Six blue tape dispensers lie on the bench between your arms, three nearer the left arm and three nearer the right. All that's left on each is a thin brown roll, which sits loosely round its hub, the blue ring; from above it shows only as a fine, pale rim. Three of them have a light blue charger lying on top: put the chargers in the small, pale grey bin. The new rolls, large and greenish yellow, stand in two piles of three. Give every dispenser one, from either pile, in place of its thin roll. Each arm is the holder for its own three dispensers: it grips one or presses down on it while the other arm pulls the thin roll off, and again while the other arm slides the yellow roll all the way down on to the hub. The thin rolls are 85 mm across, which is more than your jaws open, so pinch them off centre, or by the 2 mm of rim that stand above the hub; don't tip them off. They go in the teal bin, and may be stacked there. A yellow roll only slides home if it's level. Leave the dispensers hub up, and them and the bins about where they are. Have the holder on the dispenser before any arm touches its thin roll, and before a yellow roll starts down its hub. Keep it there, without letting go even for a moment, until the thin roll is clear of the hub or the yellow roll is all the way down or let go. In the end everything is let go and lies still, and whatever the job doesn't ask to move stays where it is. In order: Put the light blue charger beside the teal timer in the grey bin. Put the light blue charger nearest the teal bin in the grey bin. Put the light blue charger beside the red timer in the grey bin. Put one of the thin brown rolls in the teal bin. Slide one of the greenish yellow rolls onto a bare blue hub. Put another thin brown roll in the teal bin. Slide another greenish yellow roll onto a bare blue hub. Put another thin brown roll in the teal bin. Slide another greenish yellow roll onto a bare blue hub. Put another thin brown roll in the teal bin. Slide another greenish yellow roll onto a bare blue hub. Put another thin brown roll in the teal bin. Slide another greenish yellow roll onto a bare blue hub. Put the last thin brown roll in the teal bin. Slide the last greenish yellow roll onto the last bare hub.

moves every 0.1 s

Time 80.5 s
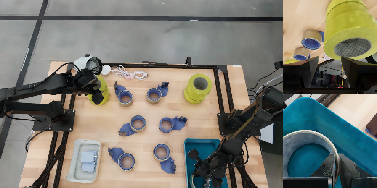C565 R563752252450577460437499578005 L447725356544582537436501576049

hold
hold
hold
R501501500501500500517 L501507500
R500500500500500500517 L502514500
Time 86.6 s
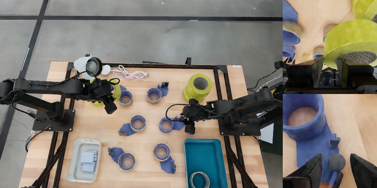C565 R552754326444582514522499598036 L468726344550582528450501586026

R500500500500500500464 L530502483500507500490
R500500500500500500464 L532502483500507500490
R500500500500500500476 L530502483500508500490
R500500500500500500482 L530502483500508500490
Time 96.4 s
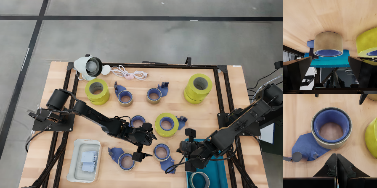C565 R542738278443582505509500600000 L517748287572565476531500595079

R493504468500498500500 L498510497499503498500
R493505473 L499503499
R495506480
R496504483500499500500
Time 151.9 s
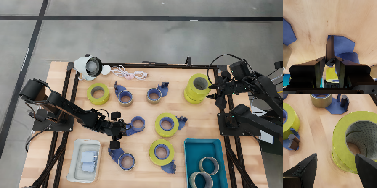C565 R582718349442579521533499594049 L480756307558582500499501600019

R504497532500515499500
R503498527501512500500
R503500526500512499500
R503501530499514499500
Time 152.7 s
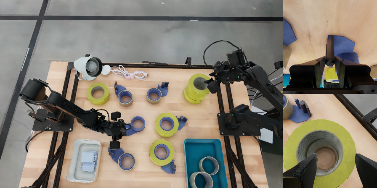C565 R584719370453581537562500579049 L480756307558582500499501600019

R502504516499508499500
R501501511500505500500
R501503508500504500500
R500505506500504500500
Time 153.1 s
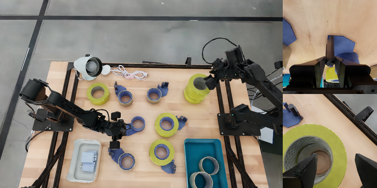C565 R585720375457581539567500574049 L480756307558582500499501600019

R500506504500504500500
R501505503500503500500
R501504503500503500500
R500504503
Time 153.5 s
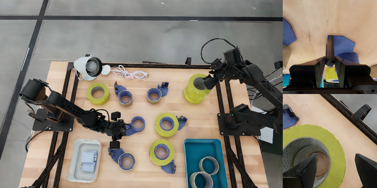C565 R585722376458581541570500571049 L480756307558582500499501600019

R501504504500503500500
R501503503
R500502501
hold
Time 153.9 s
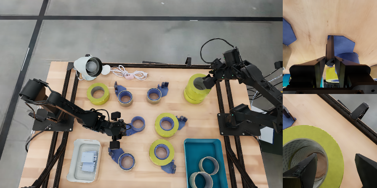C565 R585723377459581542572500570049 L480756307558582500499501600019

hold
hold
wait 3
R500507500
R500514500
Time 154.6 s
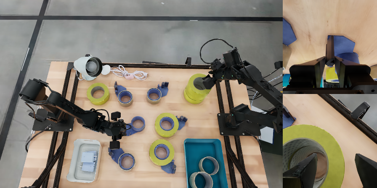C565 R585725377459581542572500570049 L480756307558582500499501600019

R499518500
R499518500
R500511500
R500504500
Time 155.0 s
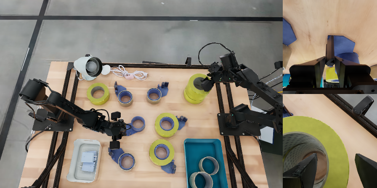C565 R585730377459581542572500570049 L480756307558582500499501600019

hold
R500500500500500499460
R500501499499500499460
R500499500500500500464
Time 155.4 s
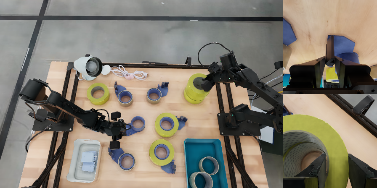C565 R585731377460582542572499570025 L480756307558582500499501600019

R500500500500500500476
R500500500500500500476
R500500499500500500476
R500493500
R500488500
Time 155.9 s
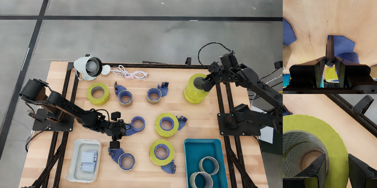C565 R585729377461582542572499569025 L480756307558582500499501600019

R500483501
R500483500
R500489500
R500496500
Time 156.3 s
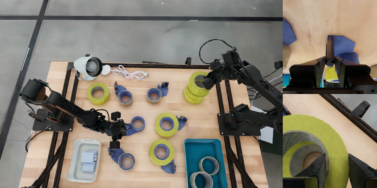C565 R585725377460582542572499569025 L480756307558582500499501600019

hold
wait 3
R490498496500497500490
R480497491500495500490
R471497487500493501490
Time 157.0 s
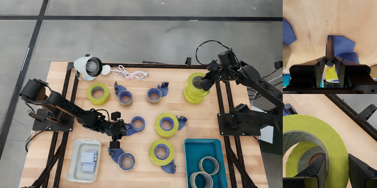C565 R580724374458582540569499573025 L480756307558582500499501600019

R467499485500492501490
R468499485500492500490
R469499485501492500490
R468500485500492500490
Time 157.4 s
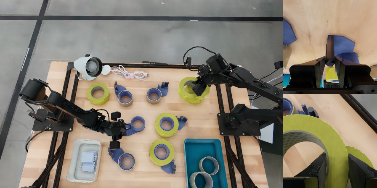C565 R567724368454582535560499580025 L480756307558582500499501600019

R468501485500493500490
R468500486500493501490
R467502484500492501490
R468503485500492500490
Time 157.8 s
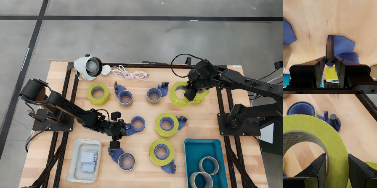C565 R554725361450582530551499586025 L480756307558582500499501600019

R468503485500492500490
R467502486501492500490
R469502485501493500490
R468503485500492500490
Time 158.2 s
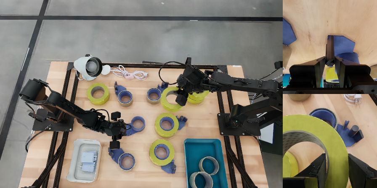C565 R542727355448582525541498591025 L480756307558582500499501600019

R467503485500492500490
R468503485500492500490
R468502484500492501490
R467503486500492501490
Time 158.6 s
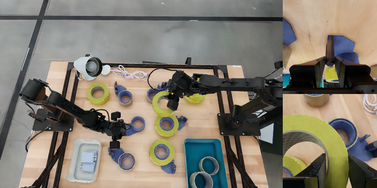C565 R529728349445582519531499595025 L480756307558582500499501600019

R468503486500492500490
R468503485501492500490
R467503484501492500490
R469504485500492500490
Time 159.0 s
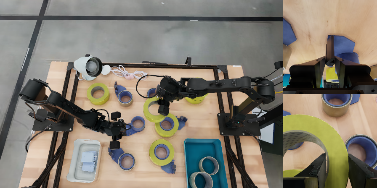C565 R516730342444582513520498598025 L480756307558582500499501600019

R468503486500492501490
R467504484500492501490
R469505484500492500490
R471504486501493500490
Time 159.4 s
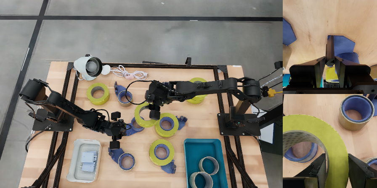C565 R504733336443582507510499599025 L480756307558582500499501600019

R475505489501494500490
R479505490500494501490
R483504493500495501490
R487503494500496500490
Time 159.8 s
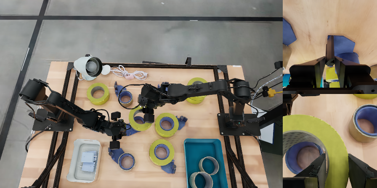C565 R497735332442581503503498600025 L480756307558582500499501600019

R493501497
R495502498
R495505498500499501490
R495504498500498501490
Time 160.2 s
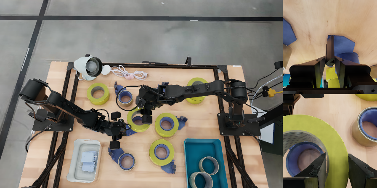C565 R495737331442581502501498600025 L480756307558582500499501600019

R496504498
R496503498
R496503498500498500490
R496503499
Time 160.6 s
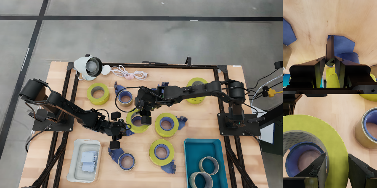C565 R493739330442582500499499600025 L480756307558582500499501600019

R497502499
R498501499
hold
hold
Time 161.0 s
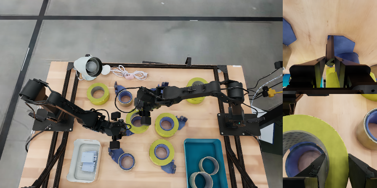C565 R493739330442582500498499600025 L480756307558582500499501600019

hold
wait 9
R500501499500499501490
R500504500
R501510500
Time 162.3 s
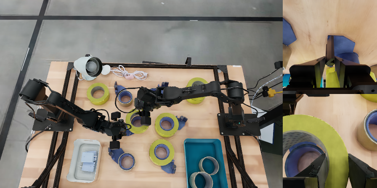C565 R493740330441581500498499600025 L480756307558582500499501600019

R500514500
R500515500
R500512499
R501510500
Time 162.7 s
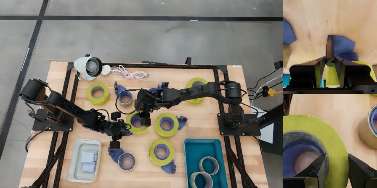C565 R493745330441581500498499600025 L480756307558582500499501600019

R501506500
R501506500
R500506499
R500506500
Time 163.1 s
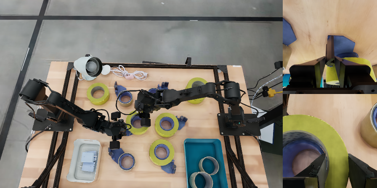C565 R493747330441581500498499600025 L480756307558582500499501600019

R501507500
R501506500
R501506500
R500503499
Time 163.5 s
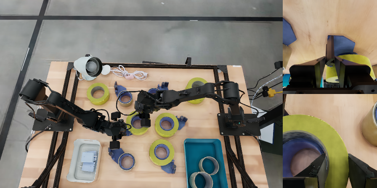C565 R493749330441581500498499600025 L480756307558582500499501600019

R501502500
R501502500
R501502499
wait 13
R500500500500499500514
R500501500500499500512
R500500500500500500510
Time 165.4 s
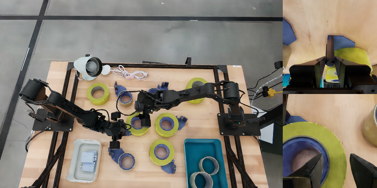C565 R492748330441581499497499600035 L480756307558582500499501600019

hold
hold
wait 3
R500492500 L500500500500500501518
R500483500 L500500500500500501518
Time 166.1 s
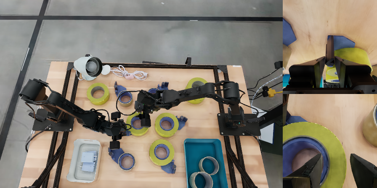C565 R493747330441581499497499600036 L480756307557582500499501600026

R500478493500498501540 L500499500500500500515
R501480485500496502540
R500486474500495502532 L500492500
R499493466500494502513 L500487501
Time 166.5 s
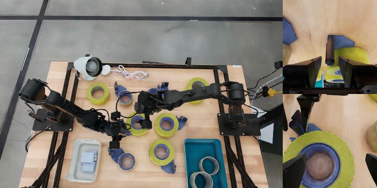C565 R492740322440580496491499600077 L480754307557582500499501600035

R500496467500495502500 L501485500
R500499468499495502500 L499485498500501501500
R500500467499495502500 L497483497
R500500465499495502500 L498482497500501501500
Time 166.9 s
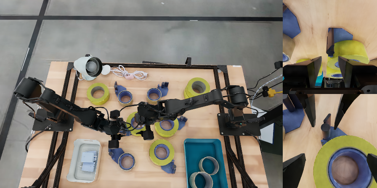C565 R493739308438578490484499599079 L479748306556583500499501600035

R499501465500495503500 L494486489500502503465
R499501464500495503500 L489488481499503505465
R499502465499495502500 L487490478499503505478
R500502464499495502500 L485493474500503505500
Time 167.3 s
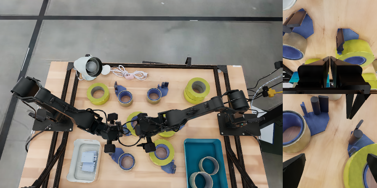C565 R493740294436576485476499597079 L475744299551586497503501600000

R499503465499495503500 L482496470500503505500
R500504465499495502500 L482497470500503506500
R500505470499495502500 L484500474500503506500
R499505475500496502500 L486501478500503505500
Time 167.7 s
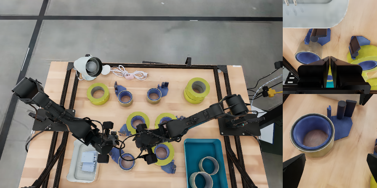C565 R493742281435573480469499595079 L468743288544590495508502600000

R500505479500497501500 L489502482500502503500
R499504484500498501500 L491502486500501503500
R499503487499498501500 L494501488
R499502493 L496500493
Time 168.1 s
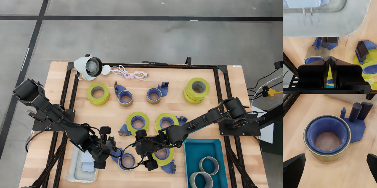C565 R493743275435572478466499594079 L465744283541591495509502600000

R499503496 L498502496500501501500
R499504496500499500500 L498504497
R500506497 L498504496
R500505497500499501500 L497504496
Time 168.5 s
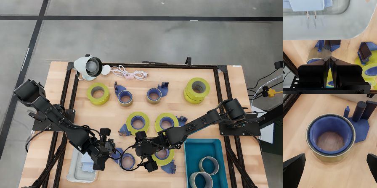C565 R492745273435572477466499594079 L464745281540592494510502599000

R500505497 L498504497
R500505497 L499503498
R500504498500499500500 L499503498
R500503499 L499503499
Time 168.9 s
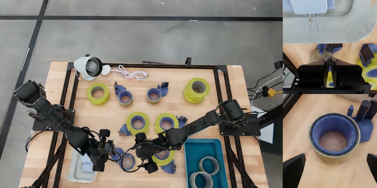C565 R492747272434572476465499594079 L464746280540592494510502599000

R501503499
R500502500
hold
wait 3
L499505500
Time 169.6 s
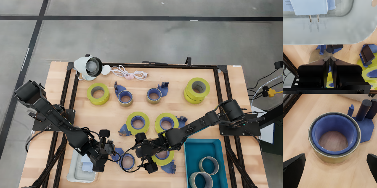C565 R492747272435572476465499594079 L464747280540592494510502599000

L499509500501500500500
L500509500
L501505499
L500504499
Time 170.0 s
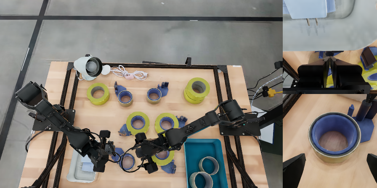C565 R492747272435572476465499594079 L464750280540592495510501600000

L499505500
L499505500
L500504500
L498506501
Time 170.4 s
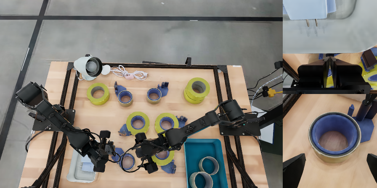C565 R492747272435572476465499594079 L464751280541591495510501600000

L498506501
L498506502
L497505502
L497505502
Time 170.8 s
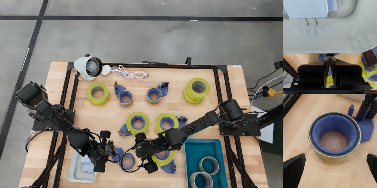C565 R492747272435572476465499594079 L464751280542590494509502600000

L497505501
L497505502
L497505502
L497504502
L497505502
L497505502
L497505502
L497505502
L496505502
L497505502
L497505502
R494505498 L497505501
R489513496 L497505502
R486515496 L497505502
R486515495 L497505502
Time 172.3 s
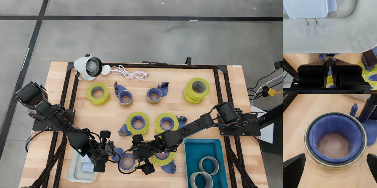C565 R488752270435572476465499594079 L464751280542590494509502600000

R491509497 L497504501
R497503499 L497505502
L497505501
L497505502
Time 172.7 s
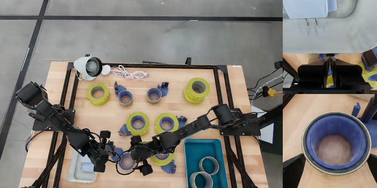C565 R487753270435572476465499594079 L464751280542590494509502600000

R500500500500500500460 L497505502
R500500500499500500460 L497505502
R500499500499500500460 L497505502
R501500500500500500460 L497505502
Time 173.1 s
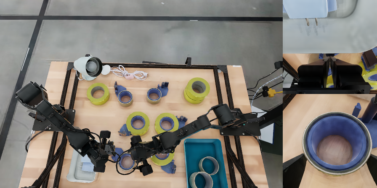C565 R487753270435572475464500593076 L464751280542590494509502600000

R500500500500500500460 L497504502
R501493500 L497505501
R500484501 L497505501
R500478500 L496506502
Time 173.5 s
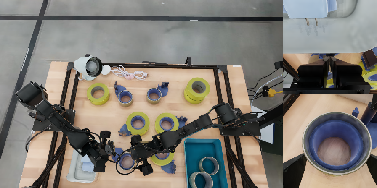C565 R487749270435572476464500593076 L464751280542590494509502600000

R500478501 L497505502
R500478500 L497505502
R500479501 L496505502
R500479501 L497504501
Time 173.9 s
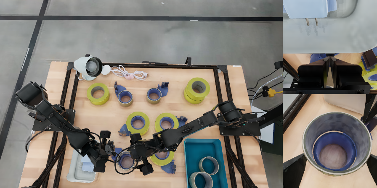C565 R487741270435572476464500593076 L464751280542590494509502600000

R501479500 L497505502
R500488500 L497504501
R500496500 L497505502
L497505502
